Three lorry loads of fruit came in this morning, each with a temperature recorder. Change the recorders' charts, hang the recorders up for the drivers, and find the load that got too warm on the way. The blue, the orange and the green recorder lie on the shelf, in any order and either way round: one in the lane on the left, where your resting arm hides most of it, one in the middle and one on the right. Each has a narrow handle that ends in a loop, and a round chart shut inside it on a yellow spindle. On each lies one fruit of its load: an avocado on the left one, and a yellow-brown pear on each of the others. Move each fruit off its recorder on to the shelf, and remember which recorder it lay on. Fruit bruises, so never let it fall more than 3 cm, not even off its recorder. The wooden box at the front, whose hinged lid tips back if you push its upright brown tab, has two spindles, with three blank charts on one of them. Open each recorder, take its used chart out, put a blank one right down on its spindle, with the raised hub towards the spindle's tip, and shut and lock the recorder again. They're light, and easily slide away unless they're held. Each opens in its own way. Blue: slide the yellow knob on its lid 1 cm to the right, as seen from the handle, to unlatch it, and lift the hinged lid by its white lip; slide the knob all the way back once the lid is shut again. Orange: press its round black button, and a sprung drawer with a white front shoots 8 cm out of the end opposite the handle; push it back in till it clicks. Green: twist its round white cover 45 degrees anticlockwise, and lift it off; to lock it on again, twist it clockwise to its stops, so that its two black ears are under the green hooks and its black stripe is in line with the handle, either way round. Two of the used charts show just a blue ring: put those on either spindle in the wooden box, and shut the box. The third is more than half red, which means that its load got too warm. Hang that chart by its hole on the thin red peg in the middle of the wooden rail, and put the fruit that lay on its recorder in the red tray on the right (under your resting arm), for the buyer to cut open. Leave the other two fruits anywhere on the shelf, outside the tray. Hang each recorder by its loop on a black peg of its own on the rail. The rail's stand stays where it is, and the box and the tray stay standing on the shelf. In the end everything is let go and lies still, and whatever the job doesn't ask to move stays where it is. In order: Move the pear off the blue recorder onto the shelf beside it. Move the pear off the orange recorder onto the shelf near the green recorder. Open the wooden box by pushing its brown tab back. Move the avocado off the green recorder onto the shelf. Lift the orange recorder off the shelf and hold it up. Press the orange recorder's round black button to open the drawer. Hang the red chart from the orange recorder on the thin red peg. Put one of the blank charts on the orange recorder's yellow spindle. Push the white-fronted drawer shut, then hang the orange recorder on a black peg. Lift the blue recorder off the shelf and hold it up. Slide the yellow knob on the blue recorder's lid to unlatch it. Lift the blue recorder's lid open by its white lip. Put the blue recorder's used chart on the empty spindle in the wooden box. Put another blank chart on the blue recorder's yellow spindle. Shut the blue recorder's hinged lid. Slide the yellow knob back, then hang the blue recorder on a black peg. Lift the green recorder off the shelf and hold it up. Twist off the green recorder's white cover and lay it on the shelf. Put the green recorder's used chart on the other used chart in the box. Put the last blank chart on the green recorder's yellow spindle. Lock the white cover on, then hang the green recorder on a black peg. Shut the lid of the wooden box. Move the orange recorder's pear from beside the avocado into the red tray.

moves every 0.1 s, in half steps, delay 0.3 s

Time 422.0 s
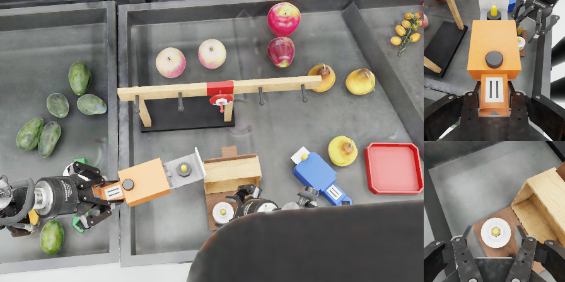C571 R505748292447583518534502594066e588663253 L452713298559578520466502594039e395613252

hold
R500504500
R500508500
R500514500
R498516498
R496516498
R496514496
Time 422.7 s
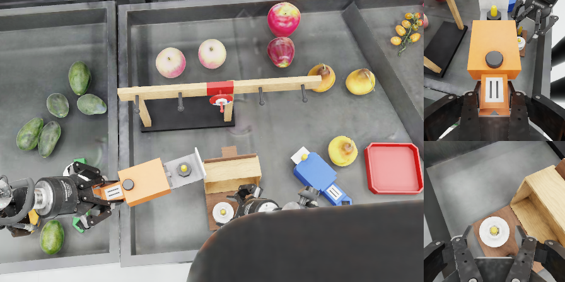C571 R506750292447583518534501594066e588663253 L452713298559578520466502594039e395613252

R496510498
R496510498
R496512498e493496512
R496510496e497496512
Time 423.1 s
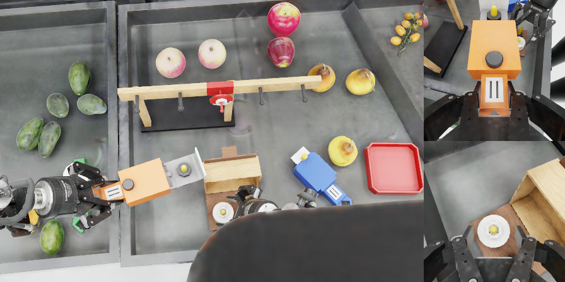C571 R506753292448583518534501594066e586663254 L452713298559578520466502594039e395613252

R500502504
hold
hold
hold
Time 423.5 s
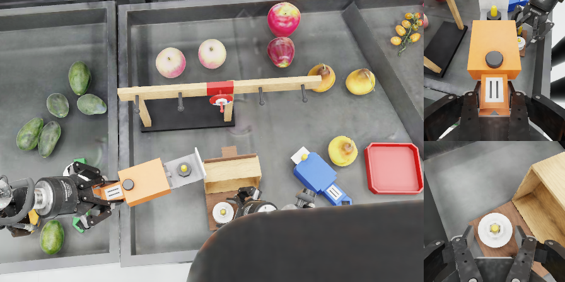C571 R506755292448583518534501594066e585663255 L452713298559578520466502594039e395613252

hold
R498500498500498502495
R498500498500498502495
R502500500500500500490
R500500500500500500490
R500500500500500500490
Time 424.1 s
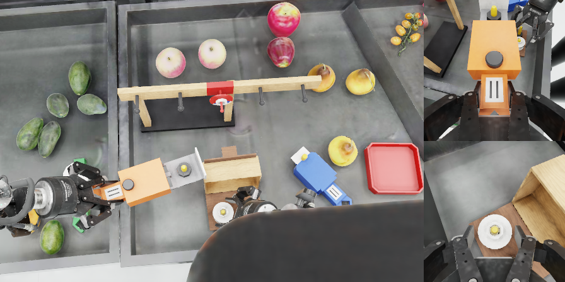C571 R505754292447583518534502594063e585663255 L452713298559578520466502594039e395613252

R500500500500500500490
R500500500500500500490
R500500500500500500490
R500500500500500500495
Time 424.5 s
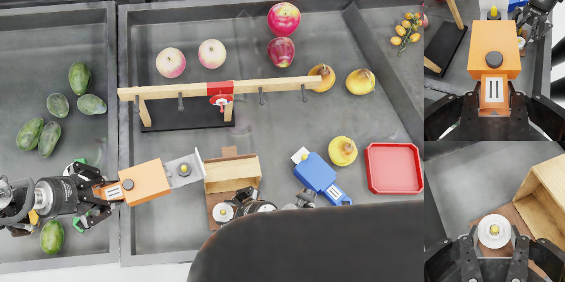C571 R505755292447583518534502594052e585663255 L452713298559578520466502594039e395613252

R500500500500500500495
R500500500500500500495
R500500500500500500505
hold
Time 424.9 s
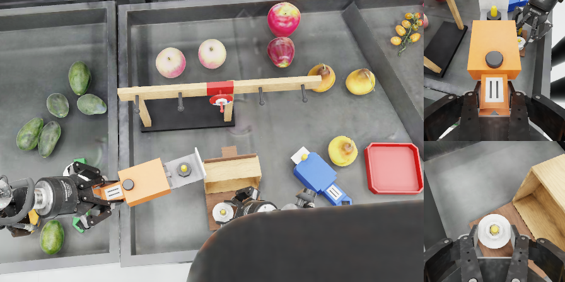C571 R505754292447583518534502594052e585663255 L452713298559578520466502594039e395613252

hold
R500494500
R500486500
R502470500
R504458498500498502500
R517448491500494504500
R531440486502490506500
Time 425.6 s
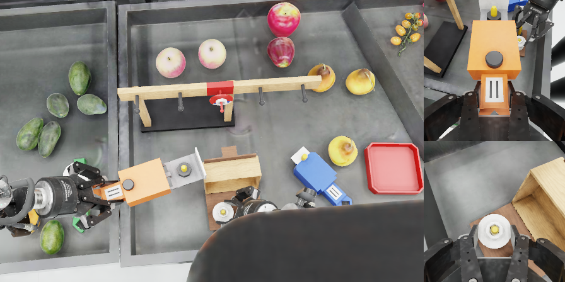C571 R505751292447583517533502594052e588662255 L452713298559578520466502594039e395613252

R533448486502490504500
R537450491500490502500
R539442493500490504500
R542438499502490502500
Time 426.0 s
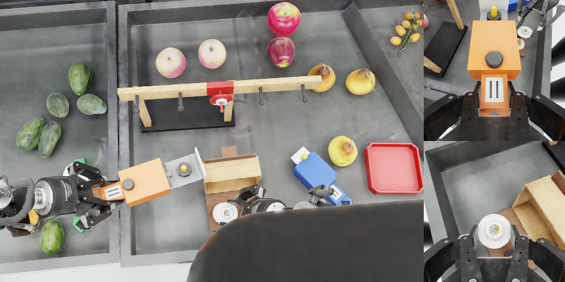C571 R509740289443581514527502596052e598658255 L452713298559578520466502594039e395613252

R528464500502494500500e537468515
R526462506502496500500e533464516 L512498503500502498490
R533446508502492500500 L522498508
R541436513504492498500 L527498510500504498490
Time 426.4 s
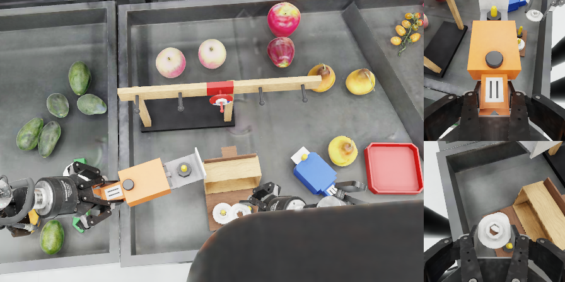C571 R515730287440580510521503598052e608652257 L452713298559578520466502594039e395613253

R527462512 L518498507e509498519
R525464516502496500500 L533498512500506498490e512502525
R529450520500494500500 L549496522500508498490
R538440533 L564494525500508496490
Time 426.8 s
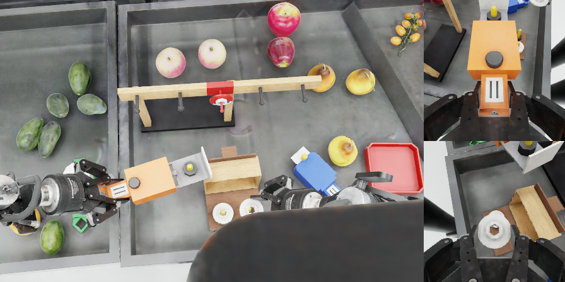C571 R521720288440580509517501599052e615644259 L456713299561577519468502595039e397615255

R525464522 L539498515
R522468530502496496500e512458525 L541496515500506498490
R523458540500494498500e510446535 L551498522500508498490
R530448560504496496500 L566494525502510496490
